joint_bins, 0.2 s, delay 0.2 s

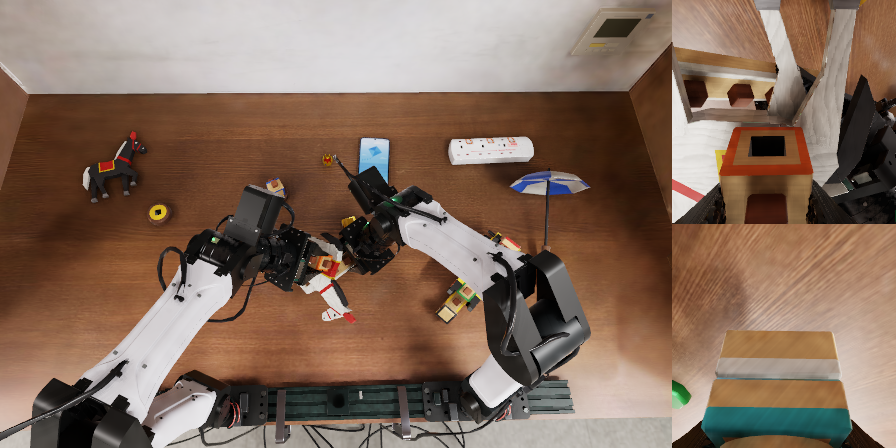R joints 31 102 69 -48 -23 83, 269 -12 71, -8 40 -91, -78 -60 -20, 31. L joints -24 75 52 -39 32 -92, 241 46 154, 14 -64 -76, 83 -33 44, 31. Camera 14 29 860, 39 -2 -92, -2 -100 1

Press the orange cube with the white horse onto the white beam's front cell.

126 130 135 138 123 108 0 128 128 128 128 128 128 0
